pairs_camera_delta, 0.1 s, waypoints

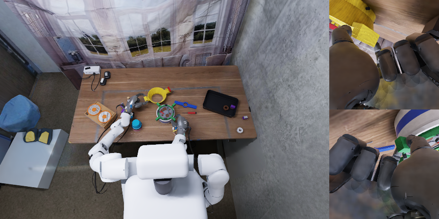R 68 74 1362, -39 1 92, -71 63 -31, 13, tips -45 -155 228, -45 -176 229, -17 -148 130, 6 -146 128, 25 -145 122. L -158 -84 1472, 70 2 71, -41 -80 43, 53, tips -84 135 220, -85 199 220, -37 148 124, -17 150 123, 3 155 118. Camera 1335, -1 -46 -89

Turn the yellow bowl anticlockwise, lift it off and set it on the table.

R: position x=+0 y=+0 z=+0 rotation rx=+0.0 ry=+0.1 rz=-0.1 grip=-13 thumb thumb_x=+0 thumb_y=+0 thumb_z=+0 index index_x=+0 index_y=+0 index_z=+0 ring ring_x=+0 ring_y=+0 ring_z=+0 | L: position x=+0 y=+1 z=+2 rotation rx=-0.1 ry=-0.9 rz=+0.5 grip=+3 thumb thumb_x=+0 thumb_y=+1 thumb_z=+0 index index_x=+0 index_y=-1 index_z=+0 middle middle_x=+0 middle_y=+0 middle_z=+0 ring ring_x=+0 ring_y=+0 ring_z=+0
